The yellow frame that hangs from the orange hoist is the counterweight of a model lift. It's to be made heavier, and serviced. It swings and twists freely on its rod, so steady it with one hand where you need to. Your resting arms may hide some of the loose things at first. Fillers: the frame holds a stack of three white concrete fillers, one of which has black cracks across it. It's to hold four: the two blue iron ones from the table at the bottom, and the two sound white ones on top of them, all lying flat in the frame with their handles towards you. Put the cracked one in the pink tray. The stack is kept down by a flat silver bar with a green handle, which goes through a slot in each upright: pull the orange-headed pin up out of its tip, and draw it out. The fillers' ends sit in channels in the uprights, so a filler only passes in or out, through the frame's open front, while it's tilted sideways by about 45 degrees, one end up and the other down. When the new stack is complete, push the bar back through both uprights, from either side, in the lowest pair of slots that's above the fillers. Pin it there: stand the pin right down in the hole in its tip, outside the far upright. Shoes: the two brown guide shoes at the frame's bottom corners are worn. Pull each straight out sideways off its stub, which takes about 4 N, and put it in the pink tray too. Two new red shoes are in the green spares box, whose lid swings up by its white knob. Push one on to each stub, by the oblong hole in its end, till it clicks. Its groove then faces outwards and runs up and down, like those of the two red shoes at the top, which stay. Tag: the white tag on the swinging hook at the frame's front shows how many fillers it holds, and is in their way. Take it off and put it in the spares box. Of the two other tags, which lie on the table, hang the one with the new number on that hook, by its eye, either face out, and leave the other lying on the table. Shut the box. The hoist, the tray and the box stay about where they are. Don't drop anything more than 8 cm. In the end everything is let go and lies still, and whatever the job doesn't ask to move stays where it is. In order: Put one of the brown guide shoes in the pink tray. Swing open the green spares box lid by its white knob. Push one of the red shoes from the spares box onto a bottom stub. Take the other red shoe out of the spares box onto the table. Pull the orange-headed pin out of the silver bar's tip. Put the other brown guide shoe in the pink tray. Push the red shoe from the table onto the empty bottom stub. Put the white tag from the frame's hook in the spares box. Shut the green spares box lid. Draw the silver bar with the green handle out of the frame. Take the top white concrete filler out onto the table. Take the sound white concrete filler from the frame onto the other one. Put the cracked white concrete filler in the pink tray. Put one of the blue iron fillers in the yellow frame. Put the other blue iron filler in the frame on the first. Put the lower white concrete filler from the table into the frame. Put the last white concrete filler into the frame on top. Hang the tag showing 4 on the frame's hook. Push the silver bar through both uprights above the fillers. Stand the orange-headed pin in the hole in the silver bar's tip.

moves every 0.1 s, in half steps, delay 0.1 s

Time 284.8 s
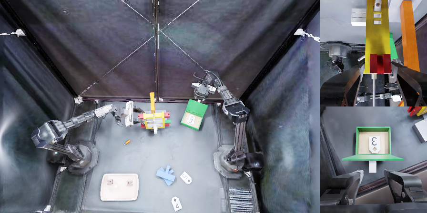C563 R566777401486590459592497461042 L478762364577564507491500600042

R486508485
R488508487
R495506493
R500506498498500500500
R502508502
